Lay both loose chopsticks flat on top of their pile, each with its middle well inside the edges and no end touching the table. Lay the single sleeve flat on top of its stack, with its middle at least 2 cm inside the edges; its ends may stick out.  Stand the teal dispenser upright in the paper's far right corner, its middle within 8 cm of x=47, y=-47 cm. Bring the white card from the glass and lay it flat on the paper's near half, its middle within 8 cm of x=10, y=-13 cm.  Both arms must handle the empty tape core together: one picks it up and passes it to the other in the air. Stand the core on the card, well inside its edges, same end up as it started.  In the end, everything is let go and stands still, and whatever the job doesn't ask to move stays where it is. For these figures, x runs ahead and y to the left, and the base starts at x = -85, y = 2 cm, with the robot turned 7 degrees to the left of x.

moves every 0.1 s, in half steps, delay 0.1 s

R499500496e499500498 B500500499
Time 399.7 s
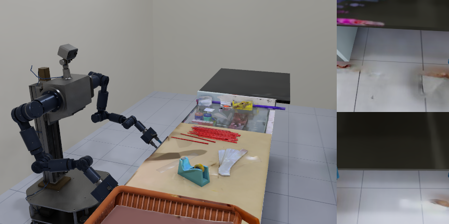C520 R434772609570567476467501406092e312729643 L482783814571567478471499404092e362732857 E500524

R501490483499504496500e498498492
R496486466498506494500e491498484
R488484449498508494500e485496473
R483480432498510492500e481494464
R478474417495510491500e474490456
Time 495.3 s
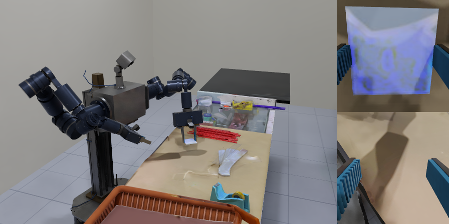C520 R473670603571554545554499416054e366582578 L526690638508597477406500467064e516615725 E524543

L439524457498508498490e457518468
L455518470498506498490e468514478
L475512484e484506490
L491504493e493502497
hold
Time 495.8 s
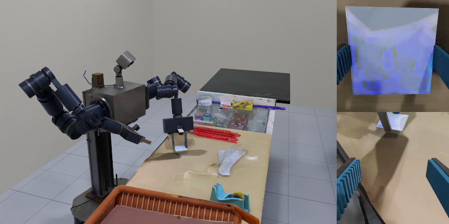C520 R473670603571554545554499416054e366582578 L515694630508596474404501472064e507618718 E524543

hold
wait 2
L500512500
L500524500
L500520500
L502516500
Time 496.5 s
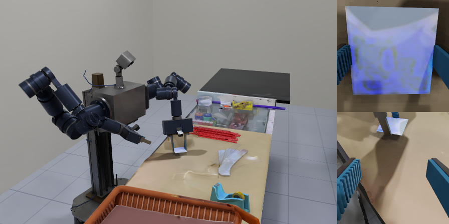C520 R473670603571554545554499416054e366582578 L514697629508596474404501473064e507619718 E524543

L502518500
L500514500
L500510500
L500504500500502500520
L500500500500502500520
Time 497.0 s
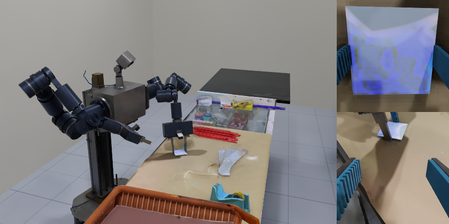C520 R473670603571554545554499416054e366582578 L514700629508596474404501473068e508620718 E524543

L500500500500500500509
hold
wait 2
L500486500
L500474500
L508462515500500500487
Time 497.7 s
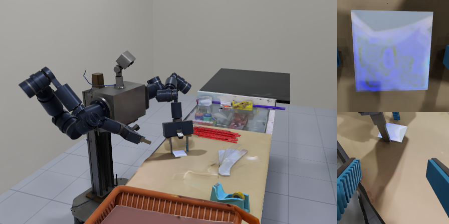C520 R473670603571554545554499416054e366582578 L515699629508596474404500473083e508619719 E524543

L514454528500500500487
L519450532
L517450532
L509470517
L503492504e511502506
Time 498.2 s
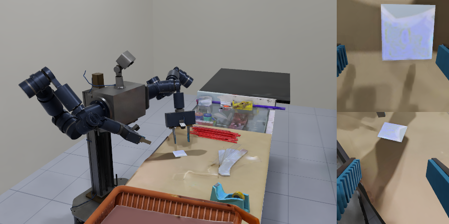C520 R473670603571554545554499416054e366582578 L518687636508596473404501473071e511612724 E524543

Le510506502
hold
hold
hold
L507498503e507498505
L528490514500494502500e520498515
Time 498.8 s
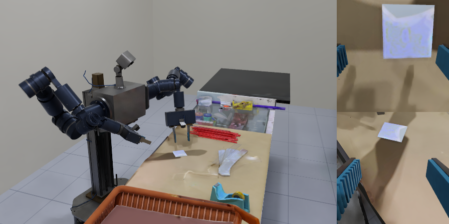C520 R473670603571554545554499416054e366582578 L518687636508596473404500473071e513612726 E524543

L557478530500488502500e539496529
L582470546501486504500e555496544
L605466565499482506500e570498558
L626464586499476506500e580504573
L642466606501472506500e584512584
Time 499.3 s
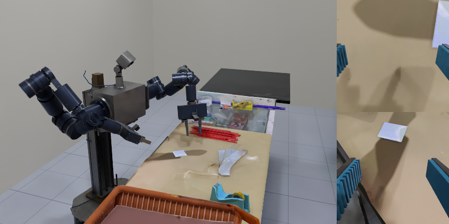C520 R473670603571554545554499416054e366582578 L538680648508596474408497461071e526611737 E524543

L651474629503468508500e583520597
L657482654503464508500e582530611
L654494677503460508500e576538626
L646504698503458510500e565546636
L630514717505456509500e550552640
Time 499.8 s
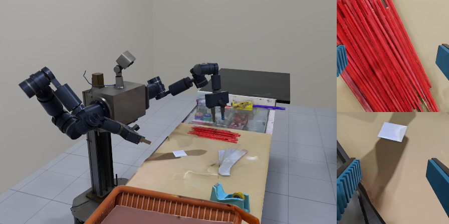C520 R473670603571554545554499416054e366582578 L578675688509598480426493434071e546618765 E524543

L612526730507454509500e536558640
L589534737507454509500e519560639
L563538737507454509500e502560635
L539540729509456509500e491558625
L517540716510458511500e480554610
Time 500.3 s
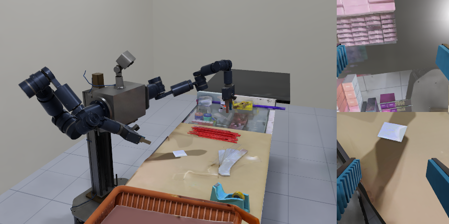C520 R473670603571554545554499416054e366582578 L602682749507599490459494409071e553633800 E524543

L498536697509462509500e472548597
L485532668509466507500e470542583
L480526635507472507500e471532563
L481518598505480505500e478522544
L488510556503488504500e486514526
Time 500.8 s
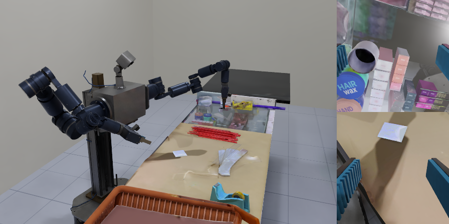C520 R473670603571554545554499416054e366582578 L600690794501600499489499401071e546643822 E524543

L495506521e495506509
L499502504
hold
hold
hold
L497510505500500500477
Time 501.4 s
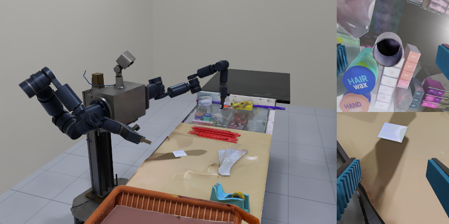C520 R473670603571554545554499416054e366582578 L599691799500600500493500400071e544645825 E524543

L491520507500500500477
L493516505500500500492
L496512503
L500514500
L500516500
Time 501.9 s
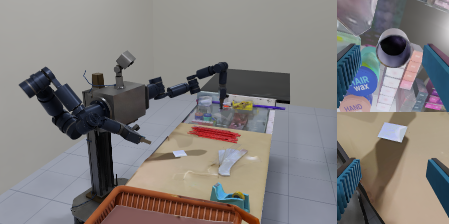C520 R473670603571554545554499416054e366582578 L597695800499600500493500400049e543647828 E524543

L500516500
L500512500
L500510500
L500508500
L500504500
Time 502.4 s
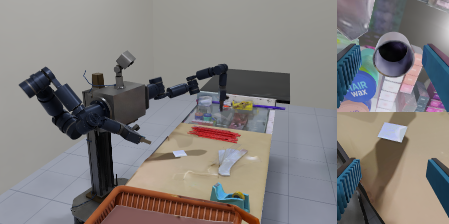C520 R473670603571554545554499416054e366582578 L598698800500600500493500400049e543648828 E524543

L500502500500500500464
L500500500500500500464
L500500500500500500481
L500502500500500500484
L500500500500500500484
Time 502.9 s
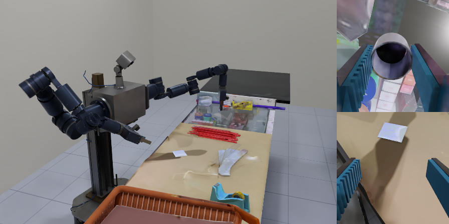C520 R473670603571554545554499416054e366582578 L598698800500600500493500400029e543648828 E524543

L500500500500500500484
L500486500
L498472500
L485446478
L471424454
L483450468
L497486490
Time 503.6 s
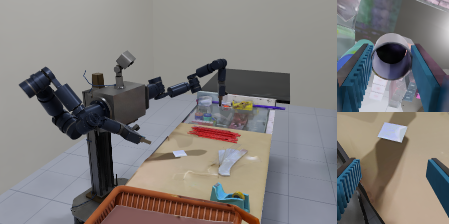C520 R473670603571554545554499416054e366582578 L594687795500600500493500400029e544644825 E524543

hold
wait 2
L501498492e503498495
L505492467498506498490e509490482
L508484430498514498490e517480465
L504476394496520499490e526470444
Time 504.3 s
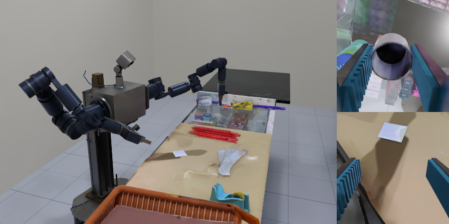C520 R473670603571554545554499416054e366582578 L594685789500600499489499401029e546642822 E524543

L498468365494526499490e528462427
L488462342494530499490e527454411
L474458324493532497490e521446398
L455458311496534499490e511442385
L434458304498536498490e501438372
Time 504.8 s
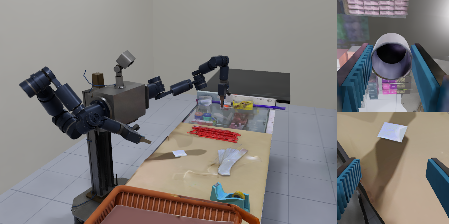C520 R473670603571554545554499416054e366582578 L590676749500600494464495407029e551630800 E524543

L412462301498536498490e486438369
L390468308498536500490e470440367
L374478319500534500490e456444365
L360488333502532498490e440450369
L350500351504530497490e429458375
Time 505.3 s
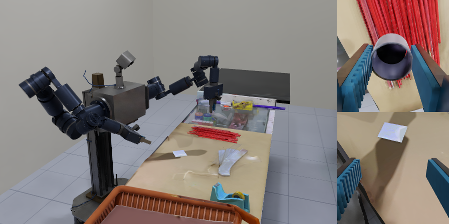C520 R473670603571554545554499416054e366582578 L563667699499600493437493423029e545615765 E524543

L349510371506528497490e420468385
L352520391506526497490e416478395
L359528410506522497490e416486410
L372532430506518499490e420492423
L389532446506516499490e428498438
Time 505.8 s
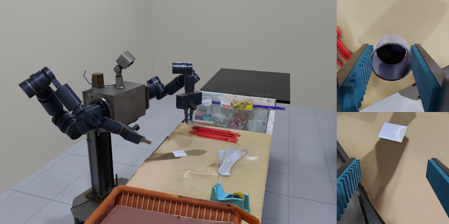C520 R473670603571554545554499416054e366582578 L525672669499600498421498439029e525608738 E524543

L411530461504512497490e440502452
L436526475504508497490e457502468
L464514487e473502482
L485506494e491500493
hold
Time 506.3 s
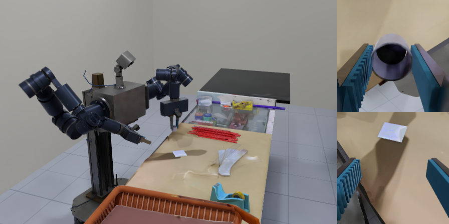C520 R473670603571554545554499416054e366582578 L508678661500600501416501446029e512608728 E524543

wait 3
R500500502e502500502
R506498511502498500500e511494508
R514494524504498499500e527490518
R520492535506498501500e539484531
R525492545508498501500e550482539
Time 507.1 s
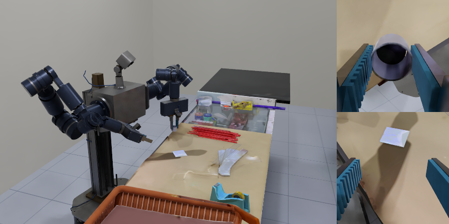C520 R475669606571553547554501416054e370580581 L507678661500600501416501446029e512608728 E524543

R532492554508496499500e562482547
R537492559508498497500e569484556
R540496565510498497500e574488564
R543500570510498497500e579496569
R543502572509500495500e578502577
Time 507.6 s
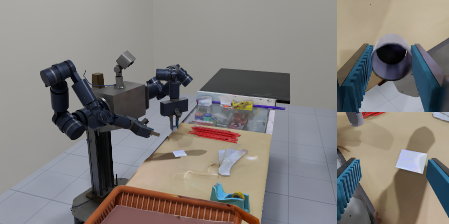C520 R484666622571547553556507418054e387577595 L507678661500600501416501446029e512608728 E524543

R543506572509500493500e577508581
R541512571507500491500e575516584
R538516567505502491500e570524587
R534520564503502491500e562528586
R527522559502502490500e555534583
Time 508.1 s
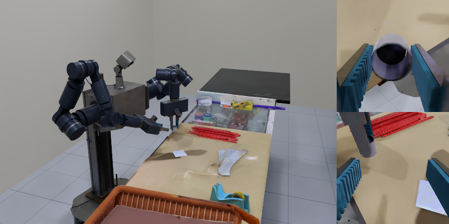C520 R496668640575537555556507418054e406580616 L507678661500600501416501446029e512608728 E524543

R522522551502504490500e548538580
R515524546500504490500e539538573
R510524541499502490500e532536564
R507520533499502490500e525534555
R504516526497502492500e517528546
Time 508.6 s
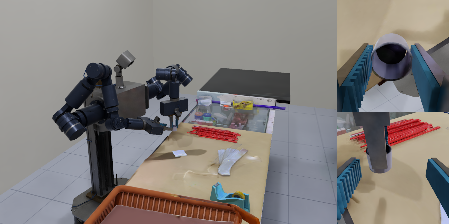C520 R501673652580529553555502416054e417589635 L507678661500600501416501446029e512608728 E524543

R501514518497502496500e509520533
R500508510e507514519
R501504504e505506507
hold
hold
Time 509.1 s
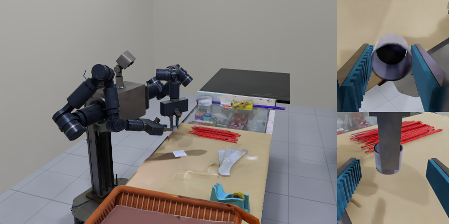C520 R501675656581527552554500416054e419593641 L507678661500600501416501446029e512608728 E524543

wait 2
R505502507500500498496
R510502513
R512502512
R512504512
R510504511
R505502505
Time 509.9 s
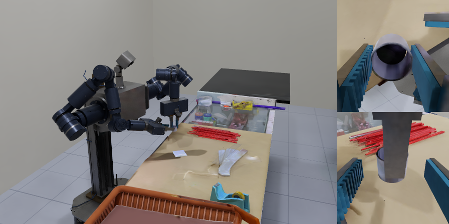C520 R503675659581526552554499416051e419594643 L507678661500600501416501446029e512608728 E524543

R505502505500500500495
R509504507500500500495
R509504505
R507504505
R507502505
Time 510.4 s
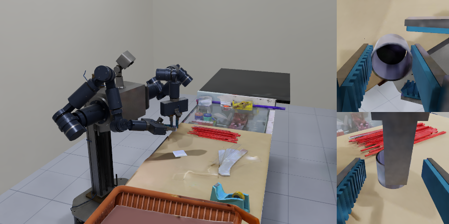C520 R505676660581526552554499416047e420595644 L507678661500600501416501446029e512608728 E524543

R507502505
R507502503
R505502503
R505502503
hold
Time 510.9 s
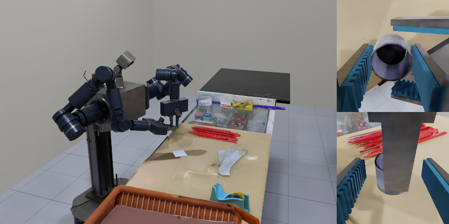C520 R507676661581526552554499416047e420596644 L507678661500600501416501446029e512608728 E524543

R502502502e502498490
R502502502e502498490
R502502502
R504502501
R505502503
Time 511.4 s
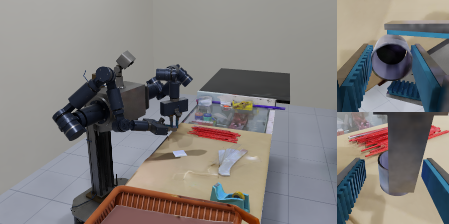C520 R507677662581527552554499416047e421596644 L507678661500600501416501446029e512608728 E524543

R505502503
R504502501
R504502501
R505502503
R505502503
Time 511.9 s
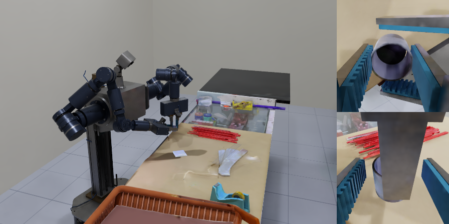C520 R509677662581526552554499416047e421596643 L507678661500600501416501446029e512608728 E524543

hold
R500500500500500500465
R500500500500500500465
R500500500500500500482
R500500500500500500482
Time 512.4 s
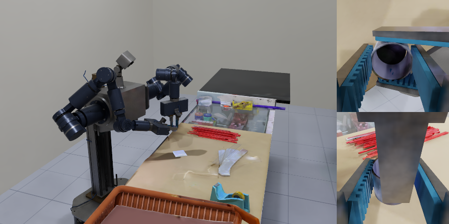C520 R509677663581526552554499416030e422596644 L507678661500600501416501446029e512608728 E524543

R500500500500500500482
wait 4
L500500500500500500516
L500500500500500500516
R500500500500500500484 L502500500500502500506
R500500500500500500484
R500500500500500500484
